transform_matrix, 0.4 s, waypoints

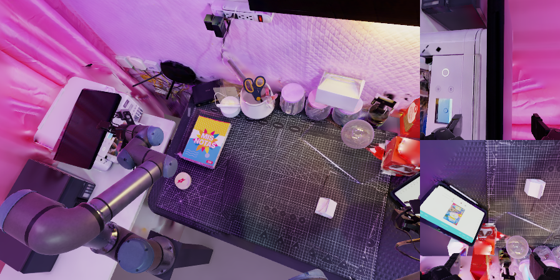R 374 -425 419, 47 -1 -88, 3 100 0, 88. L 416 715 220, -4 97 -24, -1 24 97, 88. Camera 192 -152 1210, 27 35 -90, 33 -91 -25
right matrix: -0.883 0.028 0.468 0.374 0.026 1.000 -0.010 -0.425 -0.468 0.003 -0.884 0.419; gripper: 0.088
left matrix: -0.999 -0.011 -0.039 0.416 -0.040 0.244 0.969 0.715 -0.001 0.970 -0.244 0.220; gripper: 0.088

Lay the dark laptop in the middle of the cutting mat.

left matrix: -0.999 -0.011 -0.039 0.414 -0.041 0.239 0.970 0.739 -0.001 0.971 -0.239 0.214; gripper: 0.073
